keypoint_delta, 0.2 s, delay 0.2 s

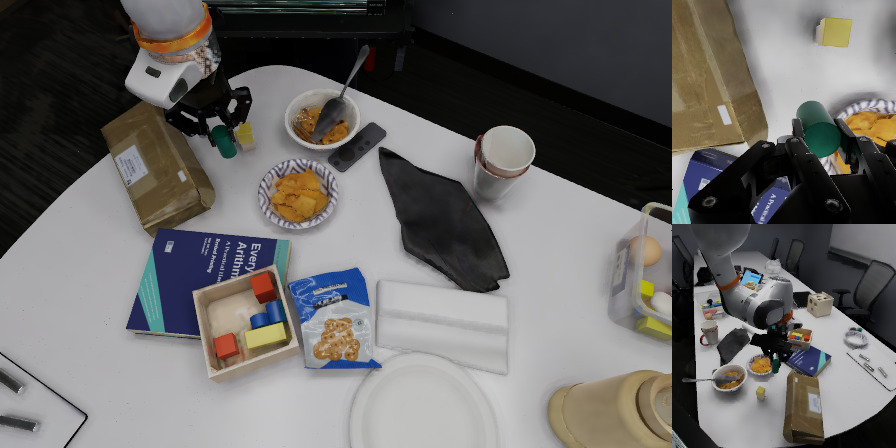R -199 586 465, 0 100 4, 96 -1 28, 31. Camera 732, -1 89 45, 100 1 0

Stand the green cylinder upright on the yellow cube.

R509496577531500499472501482
